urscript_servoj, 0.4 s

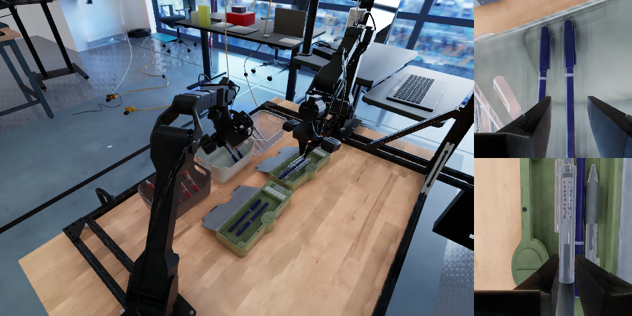R joints 3 90 58 -44 3 10, -7 -141 90, 3 24 -97, 99 -13 0, 10. L joints 27 129 111 -50 4 132, 219 -21 99, 10 -35 -93, 31 90 -31, 24. Camera -258 517 629, 49 -59 -64, -77 -63 0
servoj([0.0590, 1.5783, 1.0158, -0.7637, 0.0483, 0.1669]) # right
rq_move(224) # right
servoj([0.4640, 2.2523, 1.9308, -0.8708, 0.0680, 2.3063]) # left
rq_move(178) # left

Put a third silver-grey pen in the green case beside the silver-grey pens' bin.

servoj([0.0750, 1.5921, 1.0183, -0.7555, 0.0466, 0.1787]) # right
rq_move(255) # right
servoj([0.4721, 2.2690, 1.9400, -0.8665, 0.0687, 2.3069]) # left
rq_move(177) # left
